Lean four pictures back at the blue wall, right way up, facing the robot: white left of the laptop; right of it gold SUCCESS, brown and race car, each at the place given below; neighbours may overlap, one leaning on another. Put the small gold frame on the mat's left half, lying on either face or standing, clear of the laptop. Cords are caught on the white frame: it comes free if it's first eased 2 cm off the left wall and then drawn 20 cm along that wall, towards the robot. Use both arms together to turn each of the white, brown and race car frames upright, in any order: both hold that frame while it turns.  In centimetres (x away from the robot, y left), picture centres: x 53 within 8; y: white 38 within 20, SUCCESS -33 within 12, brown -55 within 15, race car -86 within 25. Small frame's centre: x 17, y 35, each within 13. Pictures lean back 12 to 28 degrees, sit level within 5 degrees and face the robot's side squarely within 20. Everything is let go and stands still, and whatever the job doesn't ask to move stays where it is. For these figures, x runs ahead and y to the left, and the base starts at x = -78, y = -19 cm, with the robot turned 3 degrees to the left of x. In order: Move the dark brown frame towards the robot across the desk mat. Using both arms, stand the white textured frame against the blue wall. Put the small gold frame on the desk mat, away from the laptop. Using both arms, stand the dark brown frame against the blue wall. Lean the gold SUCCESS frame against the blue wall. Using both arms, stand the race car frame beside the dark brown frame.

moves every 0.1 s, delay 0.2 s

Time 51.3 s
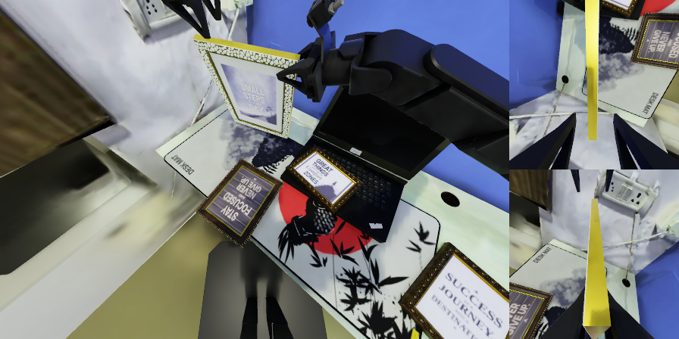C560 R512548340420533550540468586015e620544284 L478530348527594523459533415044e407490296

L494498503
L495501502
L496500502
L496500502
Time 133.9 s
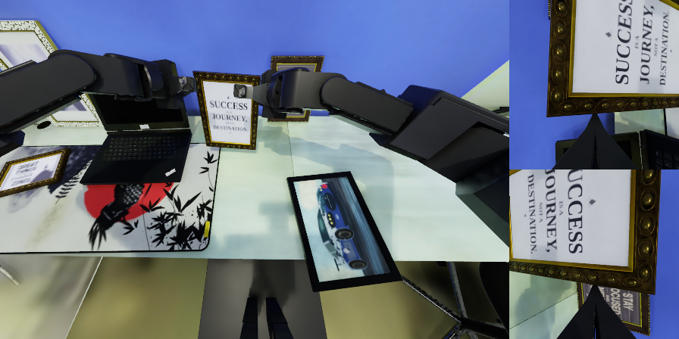C560 R503572356467557575507422562000e595549301 L453568360543556571497579439000e378529272

R476481520508493502500 L525493514506504496500
R475482519508493503500 L526494513506505496500
R473482521509492503500 L526494517507505496500
R473485521507493502500 L527498518505505497500
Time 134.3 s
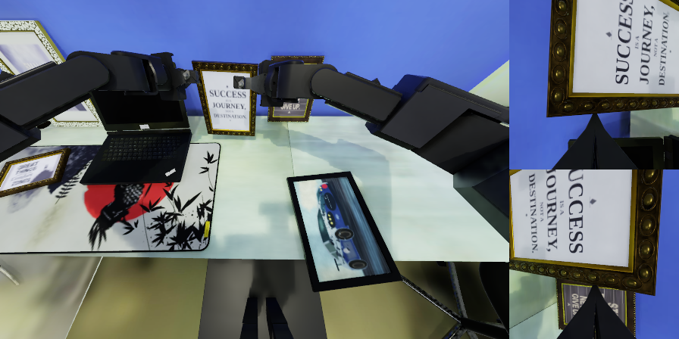C560 R501570368464549579503416554000e592546304 L451566370541547578499586449000e381531276

R474485518506493502500 L529499516504506497500
R475485507504494503500e485498507 L529497507502506496500e513511513
R475486503503494503500e485500506 L530498505501507497500e513510513
R473487502502494504500 L530499506502507497500
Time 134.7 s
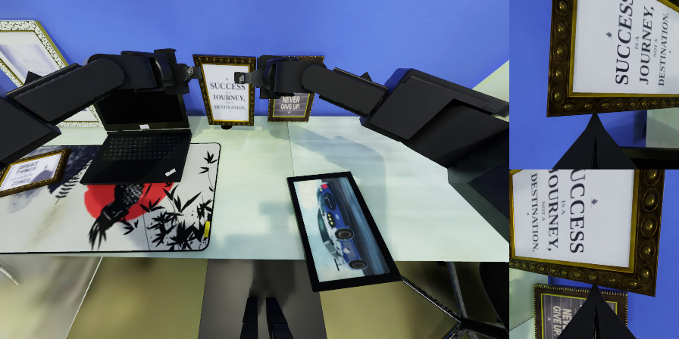C560 R500571378463546581501413549000e589544306 L451567378539543581500588453000e384533280

R474488503502495504500 L531498506501507497500
R474486501502494504500 L532497503501507497500
R473485498502494505500 L531496501501507497500
R474483498503494504500 L532498500501507497500
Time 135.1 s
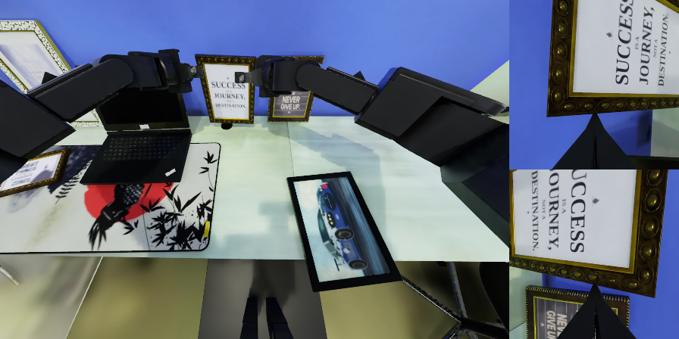C560 R500574383464546581500413549000e586545307 L450569383539543581500588453000e387536282

R473483497503494504500 L531497500501507497500
R473483497503494504500 L532497500501507497500
R472482498503493504500 L531496500501507498500
R472481495503493504500 L531495498501507498500
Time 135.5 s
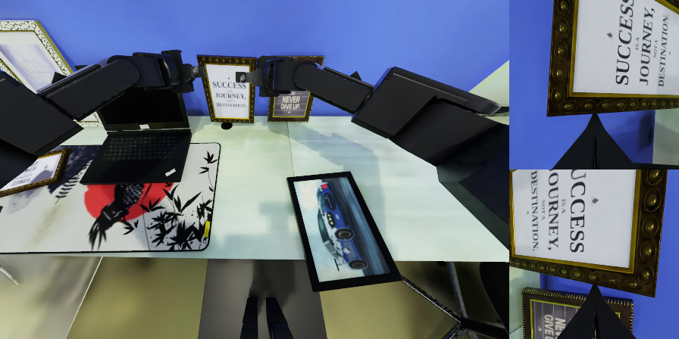C560 R500575386464546581501413549000e585545307 L451570386539543581501588453000e388536284

R472478493503494504500 L531493496501507498500
R472477491503494504500 L531491494502508498500
R472477490503494504500 L531491494502508497500
R472477490503493504500 L531491493501507497500
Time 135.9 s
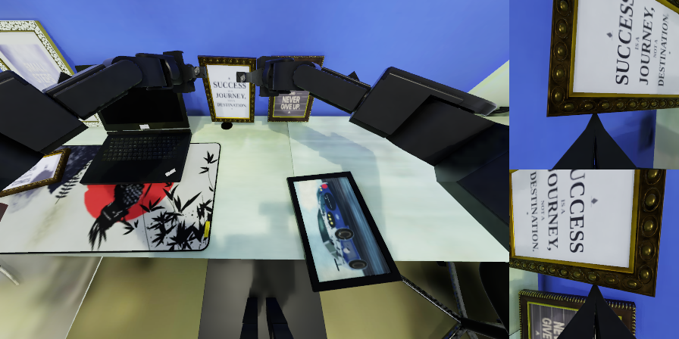C560 R500576387464546581501413550000e584545307 L451571387539543581501588453000e389537285

R472477490503493504500 L531492493501507497500
R472477491503493504500 L531491493501507497500
R472477491503493504500 L531491493501507497500
R472477491503494504500 L532491493502507497500
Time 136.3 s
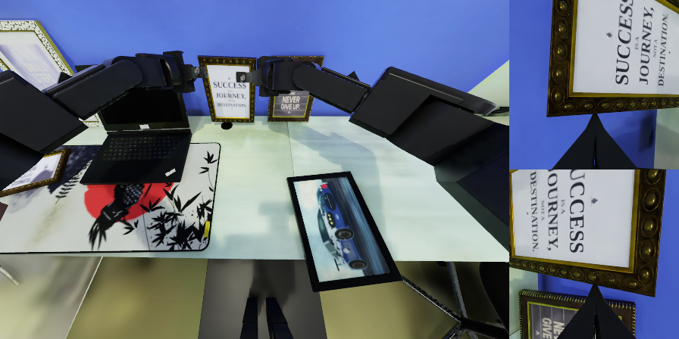C560 R500576387464546581501413550000e583545308 L451571387539543581501588453000e390537286

R474477497503494502500 L534495501502508496500
R476478503503495501500 L537499507501509494500
R477481504503495501500 L538504509500508495500
R475485501503495501500 L537505506501508496500
R472490496503494502500 L534505500501508496500
R469493492503493503500 L532507496501507497500
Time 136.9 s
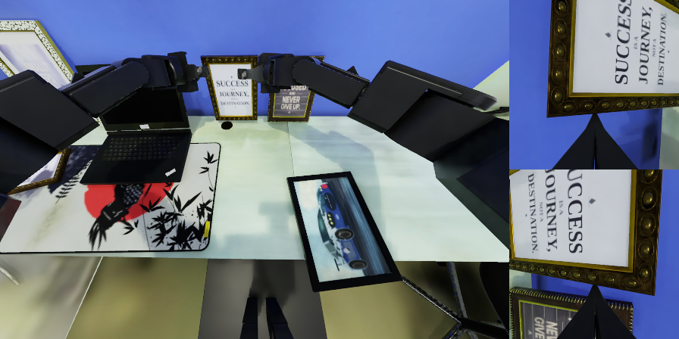C560 R503576392467547582499413550000e582543309 L453574392542541581503588453000e393538288

R469492494500493503500 L532503498499507497500
R469493497496493504500 L534503501495507497500
R470488496498494504500 L534497500497507497500
R469482497499494504500 L533495500497507498500
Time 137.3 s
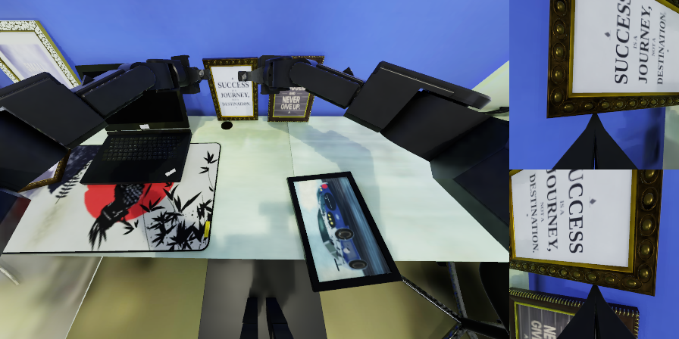C560 R502579394467549581498414551000e580543309 L453578395543543579504587451000e395539291

R468481497498493505500 L533495500496507497500
R468481499497494505500 L533495502497507497500
R469481496499494505500 L534495500498507497500
R468481496499493505500 L534494499498507498500
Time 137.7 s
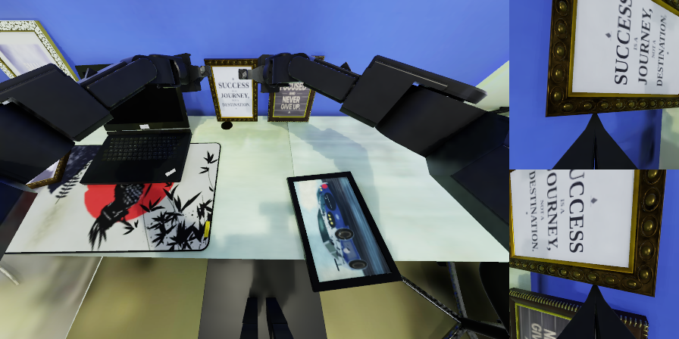C560 R502580396468553578498417556000e577541311 L453578397543547577504584446000e398537293

R468481496498493505500 L534494500497507497500
R468481498498494505500 L534494501497507497500
R468480496499494505500 L534493499499507497500
R468480493501494505500 L534493496500507497500
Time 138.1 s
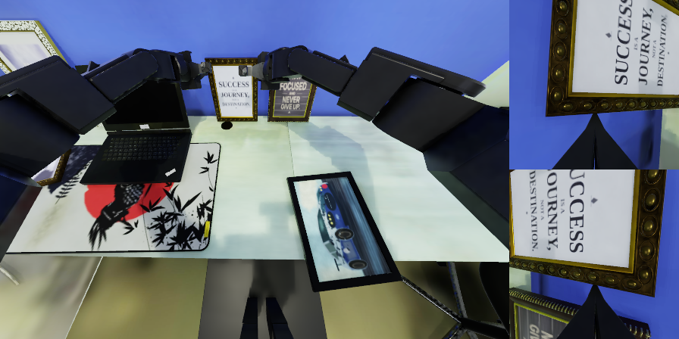C560 R502580398467556576498419559000e576539311 L453579399542551575504582443000e400536295

R468480491502494505500 L534493494500508497500
R468480490502494505500 L535493494501508497500
R468480490502494505500 L534493494501507497500
R468480490502493506500 L535493494501507497500
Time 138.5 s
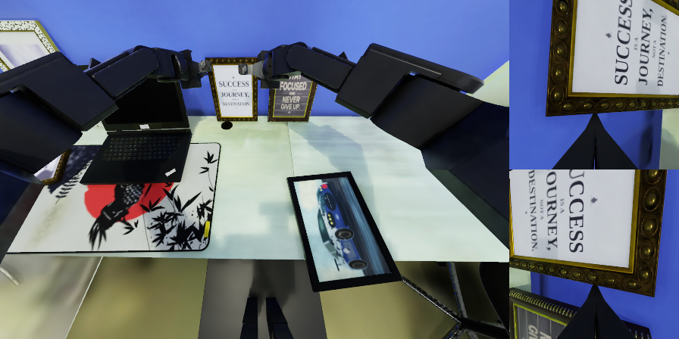C560 R502580399468558575498420560000e574538312 L453579400543552574504581441000e401535296

R468480490502493506500 L535493494501507497500
R468480490502493505500 L535493494501507497500
R477485492502493505500 L525498495501507497500
R486490495502494505500 L516502496501508497500
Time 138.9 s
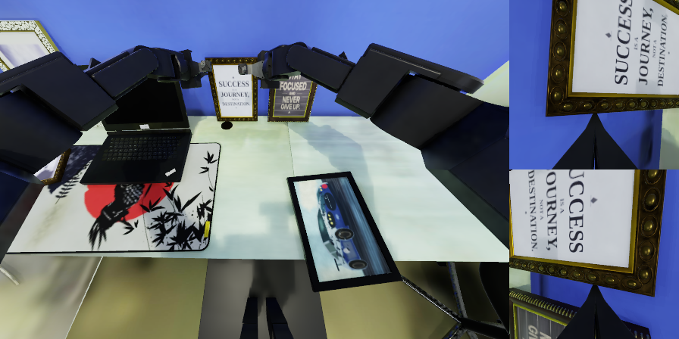C560 R502580399468558575498420560000e574538312 L452579400542552574504581441000e401535296

R493492497502494504500 L509502498500507498500
R500494499501496504500 L502501500500504499500
R507493498501498502500 L496501497500503500500
R513492496 L492500495
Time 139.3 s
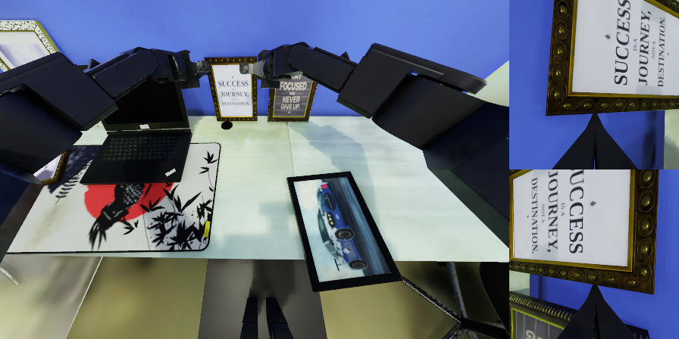C560 R501580399462556574498420560000e576538312 L452579400548549573504581442000e401535296

R509491496 L491499496
R505492493 L491496493
R502492489 L494495489
R501492487 L498492487
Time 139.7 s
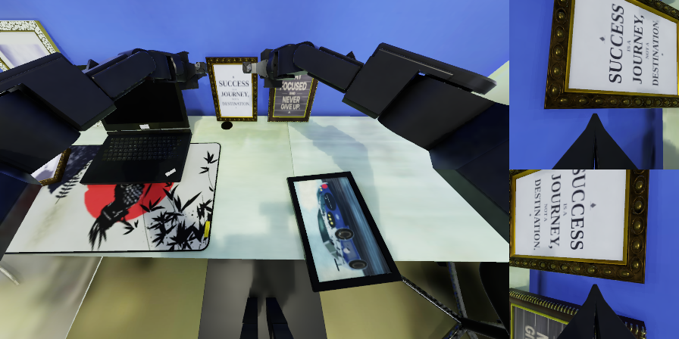C560 R503579398461555574498419559000e578538311 L451579399549550572503581442000e401535296

R502495488 L502495488
R503496490 L503496489
R502496490 L502495489
R502496490 L500494489
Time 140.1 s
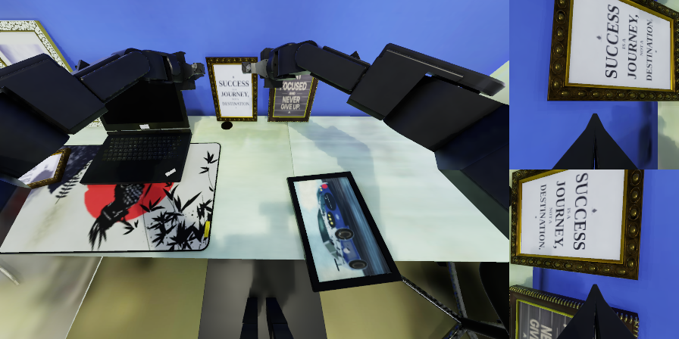C560 R503577395461555574497419558000e580538310 L450578396548550572502581442000e397534293

R503496491 L499495490
R503497494 L500496493
R504497497 L500497495
R504498498 L500497496
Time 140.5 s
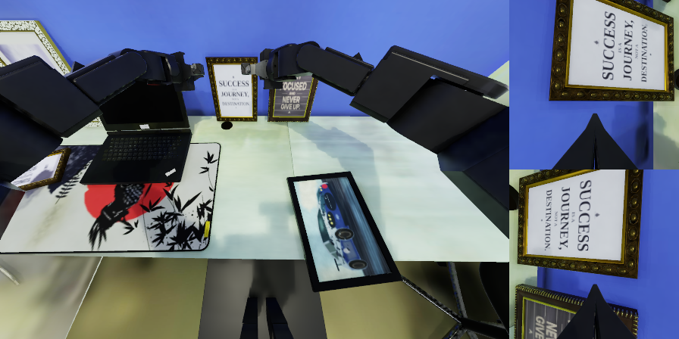C560 R503576392461555574497419558000e582539310 L450577394548550572502581442000e396535292

R504498498 L500498496
R504498498 L499497496
R503499498 L499497496
L499498498
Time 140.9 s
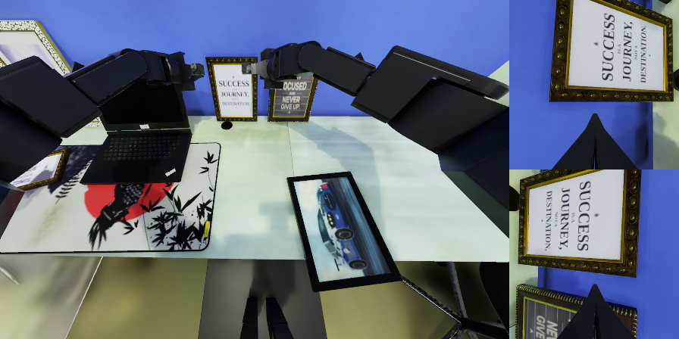C560 R504576392461554574497419558000e583539309 L450577393549550572502581442000e395535291

hold
hold
hold
hold
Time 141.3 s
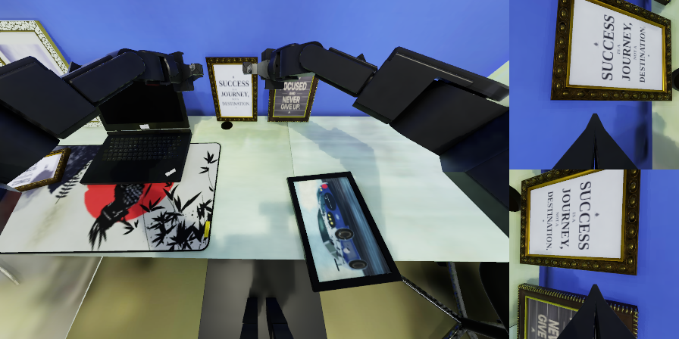C560 R504576392460554574498419559000e583539309 L450577393549550572502582442000e394535291

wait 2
R500500490 L499499490
R500500481 L499500480
R499500466501499501500 L502501465498501499500
R499500457501500502500 L506500457496501498500
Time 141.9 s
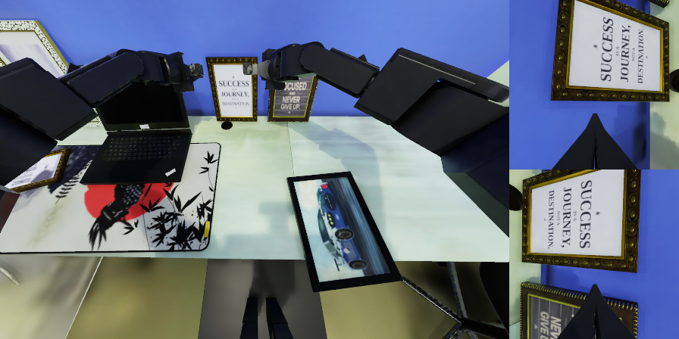C560 R505576388461555574498419559000e586541307 L449577389549550572503581442000e392535288

R501501447502500503500 L517498458491501496514
R504501443504501504500 L524498464486500493507
R509502441505503505514 L526496478486500493507
R513503442506504506512 L525499486486500493500
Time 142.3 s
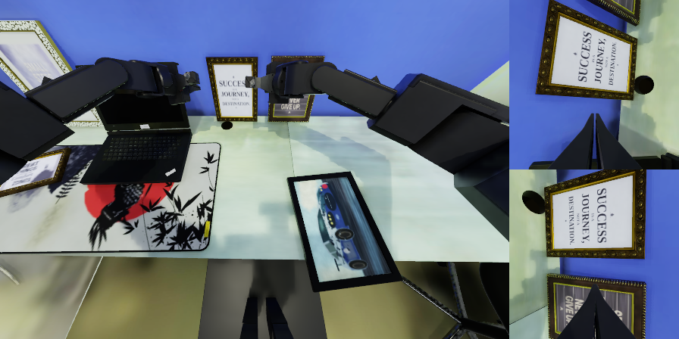C560 R507577373464553577503418557000e595548302 L451578375549556567509573432005e386536281

R515503443506505506516e524534464 L525499492485499493506
R516504444506506506508e521533463 L525499494485499493505
R514503444505506507511 L521499497485497494507
R517503444506506506508 L517497498485496493505e512506511
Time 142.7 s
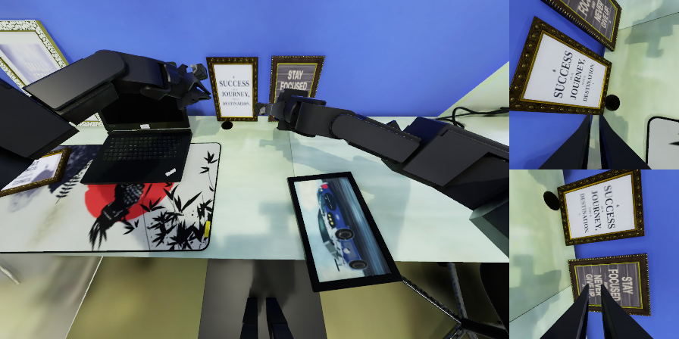C560 R517580350470542585518414549017e607561287 L464580365557565550517550415012e388537283

R517504444506506506511 L518497498486497493507e513507511
R516509442504505506508 L520500497484497493506
R515509443504505505511 L520505494483497494507
R517510444503506505508 L520505495484497494505
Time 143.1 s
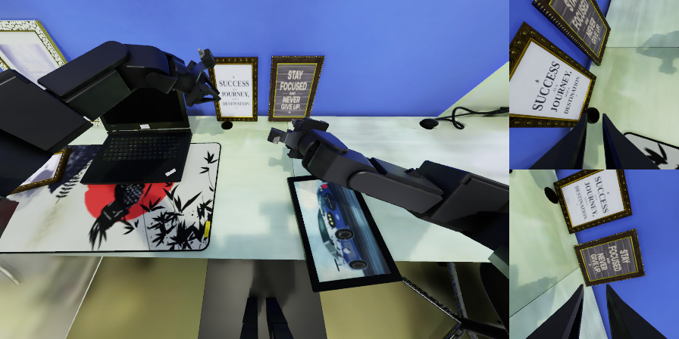C560 R525580332478532592529412538028e613570273 L470577362563568538525529408019e391539286

R517510444504506506511e510521448 L519505494484497494507
R518511444503506506508e509519444 L520506494483497494505
R519512445502507506512 L520507493483498494507
R521506449505508505509 L521508493483497494505
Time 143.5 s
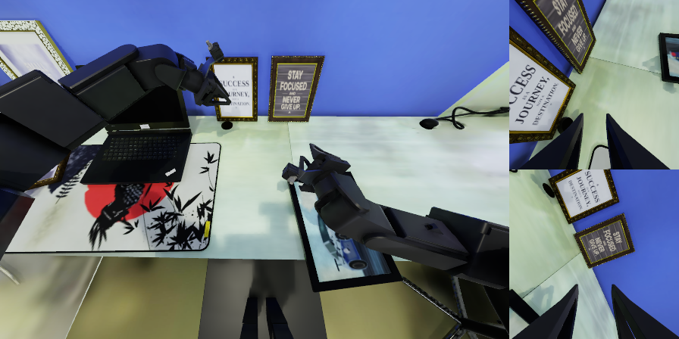C560 R533584310486523596540412527041e618578254 L479576358570568523530502404028e395540290

R519511448503506503514 L521509493483497494507
R518517446500504501510 L521508491483498494505
R518518448500501497505e513488450 L521508492483497494507
R518522448499499493500e514482452 L521507492483498494505
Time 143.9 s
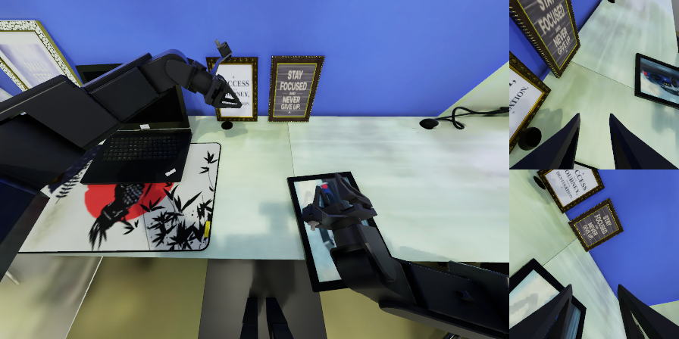C560 R543585289496514599550414514057e622580233 L487577353577563509531475408036e399543292

R522526449499498489500 L522508491483498494507
R521527452499495486500 L522508492483497494506e515518504
R520529451498493484500 L522507490483498494507e515519502
R519530449498492483500 L523504491483498492505
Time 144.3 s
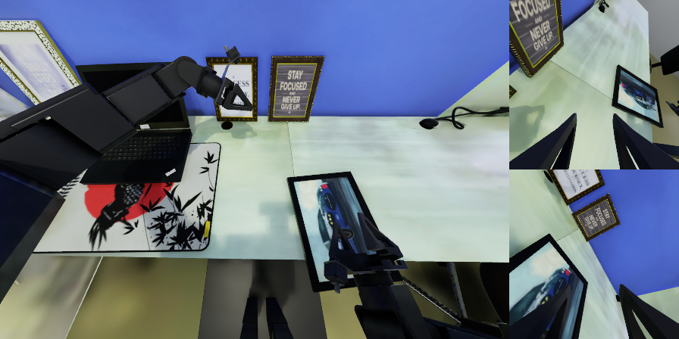C560 R551590269495512599544411513059e628573216 L495578349583556496530450419044e403547294

R519531447497491483500e510475477 L524501492484498493507
R519531446497491483500e508476476 L523503492484497493505
R521529448498492482500 L523503490483498493507
R522528451498491482500 L524504489483499493505
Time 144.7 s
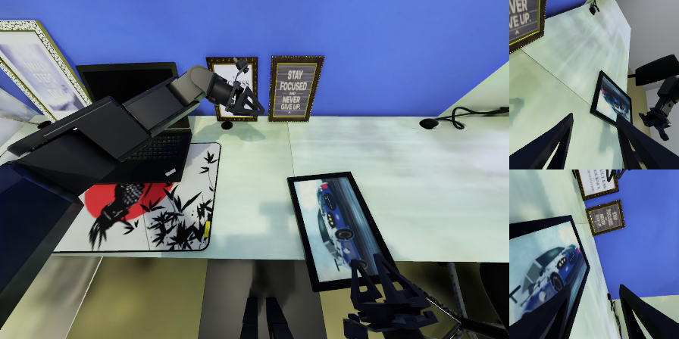C560 R559599246487515598521404518059e634561208 L505578344590542486525426438053e408554294

R519533458502492486500 L525501489484499493507
R516539465506494489500e489504470 L525502489483498493505e518529494
R510545483510497492500e479518465 L524502488483498492507e520534490
R504546491511501497500 L527499486484499490505
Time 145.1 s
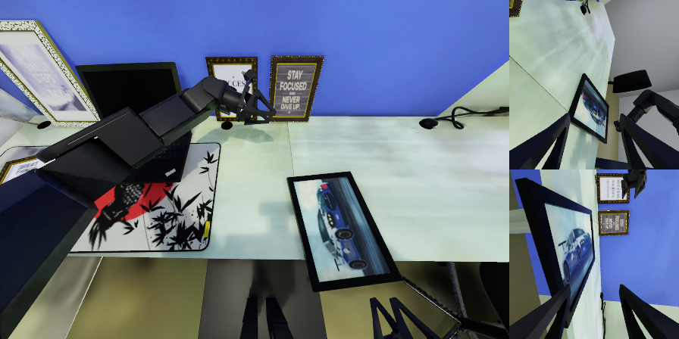C560 R566607232480515597504401516059e635558203 L511579341593530481520412457060e412559294

R501537500510500498500 L526497486484500491507
R502531506508500497500 L525496489485499492505e523531488
R500516506506499498500e485510482 L523498489487499493506e524534484
R499511504e487503479 L523497487487499491500
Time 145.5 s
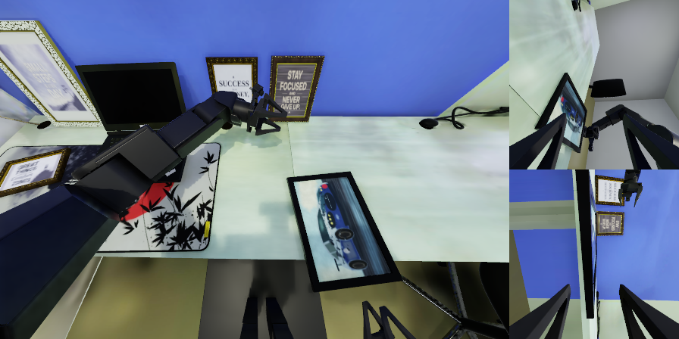C560 R568621228480502598502400502059e627565192 L520580336597513478510402484069e419571290

R502506498499503499500 L516497491491499495500
R499506494 L511496496494499497500e517519489
R498505497 L508495497497500497500e516516491
R498505497e495501493 L510495496499500496500
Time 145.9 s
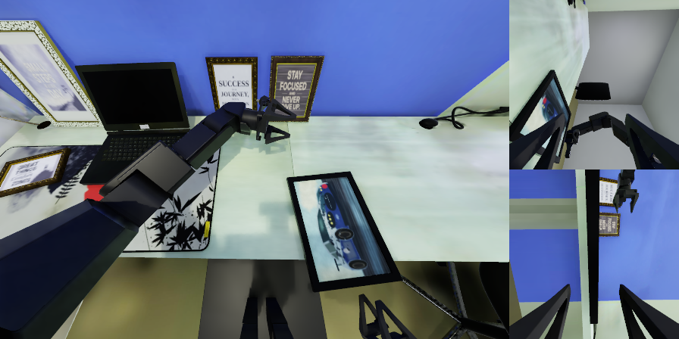C560 R568622230480499598501400499059e624566188 L525580333598504479504400498072e425580285

R498504498e495501493 L505499498
R501502498 L503498499
L503499500
L503499499
